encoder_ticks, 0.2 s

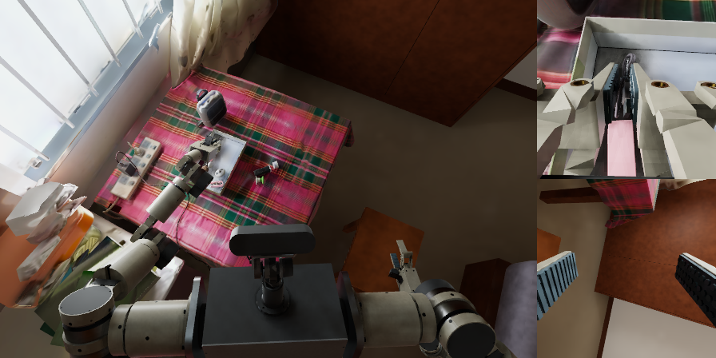R joints 66 -47 48 118 -99 -58 -153, 212 -448 96, 92 0 -39, 39 1 92, 76. L joints -155 -102 128 -58 1 54 -21, 679 200 25, 63 -24 -74, -38 -93 -2, 10. Camera 44 17 1248, 36 -2 -93, -4 -100 1
2794,1518,2590,3385,916,1384,309,76,281,882,3507,1393,2058,2663,1813,10

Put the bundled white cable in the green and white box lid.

2794,1518,2590,3385,916,1384,309,76,281,882,3507,1395,2059,2661,1813,20
